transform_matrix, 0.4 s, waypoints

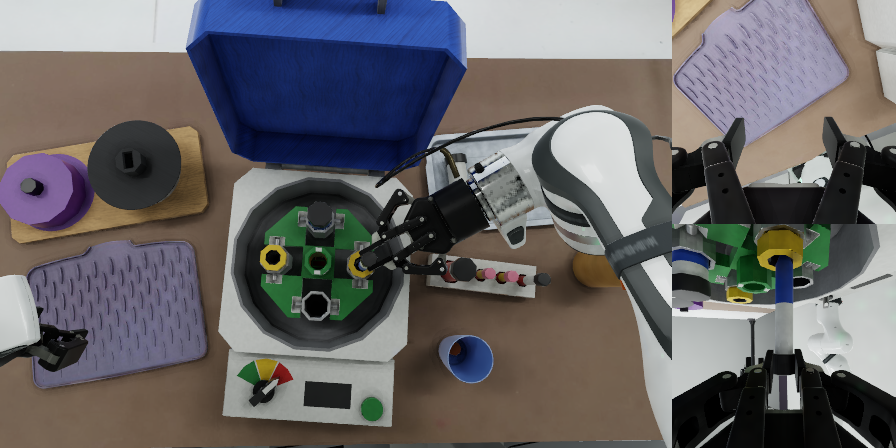R 493 -55 237, -44 83 -35, -89 -46 2, 22. L 400 359 272, -1 0 -100, -44 -90 0, 65. Camera 444 9 851, 16 -2 -99, 0 -100 2
right matrix: 0.140 -0.889 -0.436 0.493 -0.323 -0.458 0.828 -0.055 -0.936 0.025 -0.351 0.237; gripper: 0.022
left matrix: 0.900 -0.436 -0.010 0.400 -0.436 -0.900 0.002 0.359 -0.010 0.002 -1.000 0.272; gripper: 0.065

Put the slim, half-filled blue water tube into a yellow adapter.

right matrix: 0.164 -0.887 -0.431 0.495 -0.315 -0.461 0.830 -0.055 -0.935 -0.001 -0.355 0.209; gripper: 0.000
left matrix: 0.899 -0.438 -0.009 0.401 -0.438 -0.899 0.002 0.360 -0.009 0.002 -1.000 0.271
